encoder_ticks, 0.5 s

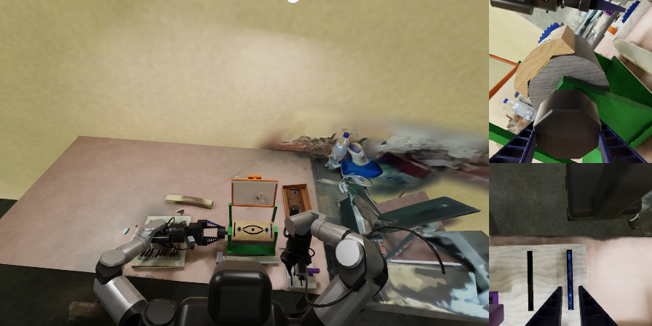R joints 32 -151 -32 -110 -144 70 119, 251 -250 53, -42 1 -91, 2 100 0, 17. L joints 112 149 96 -82 18 -64 92, 405 72 105, 0 -100 1, -55 -1 -84, 54. Camera -91 -22 1077, 70 -1 -71, 2 -100 3
2410,328,1683,795,404,2850,3401,17,3322,3746,3145,1120,2254,1319,3090,54

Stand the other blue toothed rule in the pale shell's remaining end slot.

2433,323,1686,786,411,2823,3399,0,3322,3746,3145,1120,2254,1319,3090,30
